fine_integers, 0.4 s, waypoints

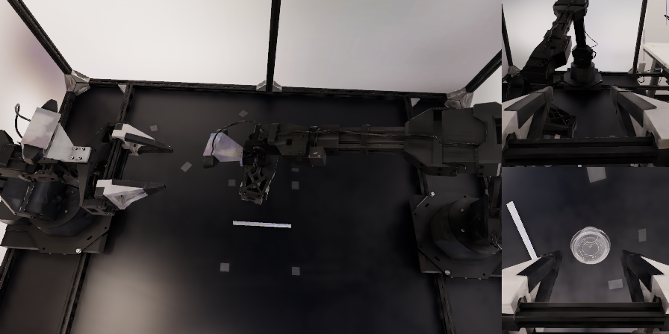R 94 15 65, 0 2 -100, 98 -20 0, 60. L 3 172 326, 0 -100 4, -100 0 3, 60. Camera -202 17 782, 42 2 -91, 6 -100 0
9449,1537,6520,-24219,-19815,-219,6020,287,17198,32595,11944,-11618,11995,6020

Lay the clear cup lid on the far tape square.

9312,1086,3876,-24265,-20024,50,6020,287,17197,32605,11938,-11611,11999,6020
